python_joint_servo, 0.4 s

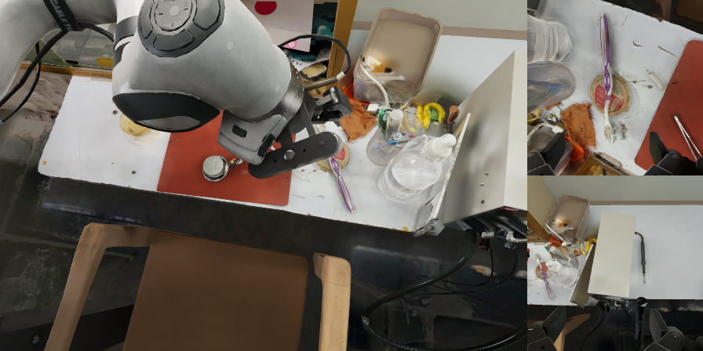R joints -2 -65 -9 -164 -5 127 -5, 343 -529 380, 47 0 -88, -2 -100 -2, 89. L joints -14 82 -74 -67 86 122 76, 504 -206 93, 19 -32 -93, -33 87 -37, 89. Camera 269 -209 594, 27 15 -95, 17 -98 -10
right.servo_j([-0.041, -1.139, -0.157, -2.862, -0.090, 2.209, -0.088])
right.gripper.move(0.089)
left.servo_j([-0.246, 1.436, -1.296, -1.175, 1.498, 2.123, 1.321])
left.gripper.move(0.089)

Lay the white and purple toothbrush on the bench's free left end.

left.servo_j([-0.274, 1.452, -1.291, -1.133, 1.509, 2.119, 1.325])
left.gripper.move(0.049)
